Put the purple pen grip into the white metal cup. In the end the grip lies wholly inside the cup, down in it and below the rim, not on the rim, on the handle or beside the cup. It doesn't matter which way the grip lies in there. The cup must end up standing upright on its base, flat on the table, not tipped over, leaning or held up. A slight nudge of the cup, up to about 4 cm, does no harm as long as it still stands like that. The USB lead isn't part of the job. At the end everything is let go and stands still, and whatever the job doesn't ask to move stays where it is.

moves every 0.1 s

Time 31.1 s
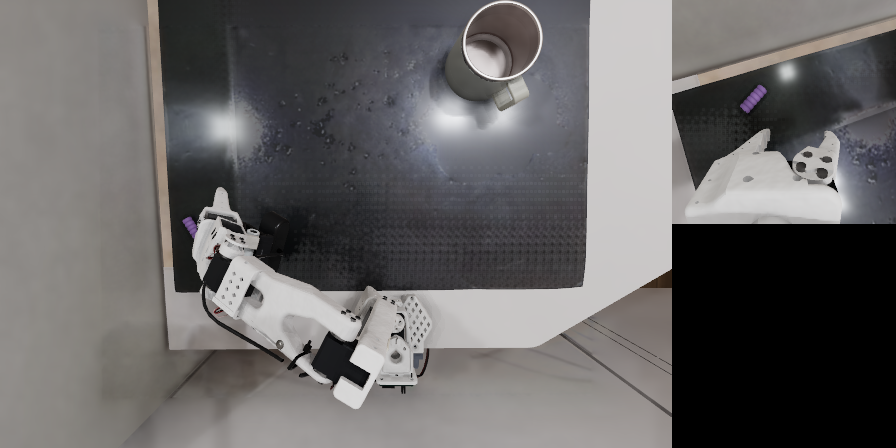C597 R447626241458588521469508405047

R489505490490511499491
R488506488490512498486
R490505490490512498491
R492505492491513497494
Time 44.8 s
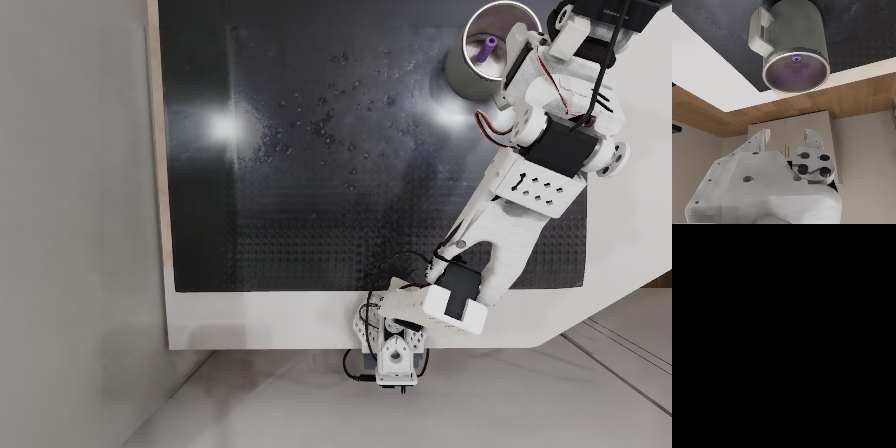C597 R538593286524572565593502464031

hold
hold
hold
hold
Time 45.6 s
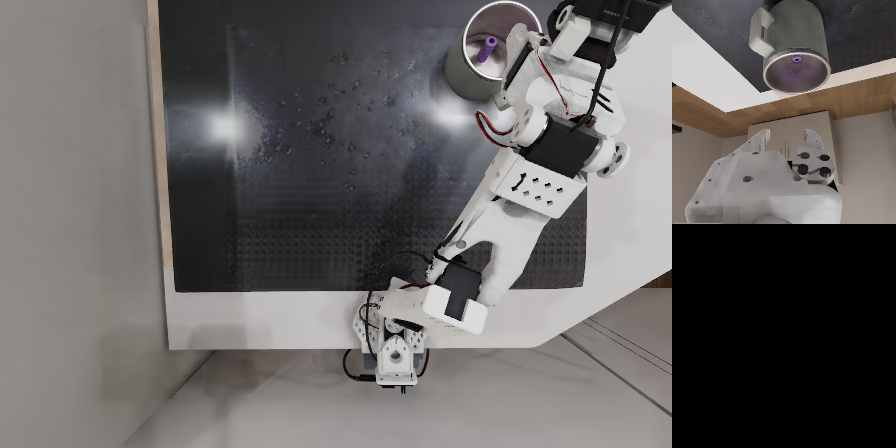C597 R539594286524572565593502464031

hold
hold
hold
hold
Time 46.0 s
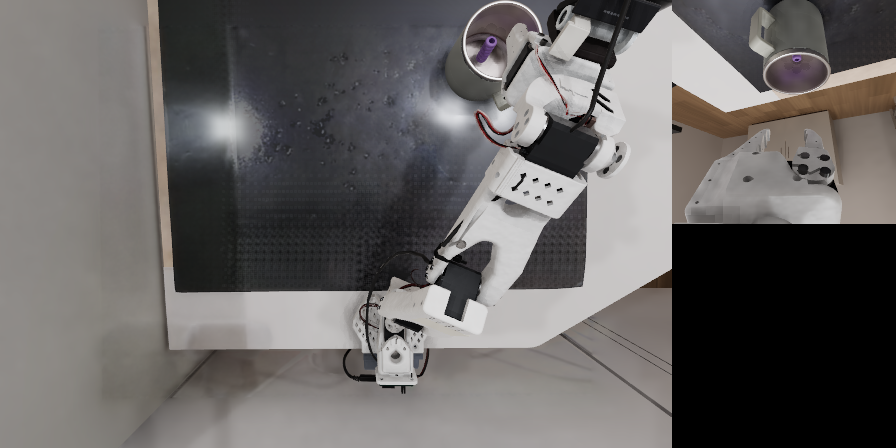C597 R539594286524572565593502464031

done
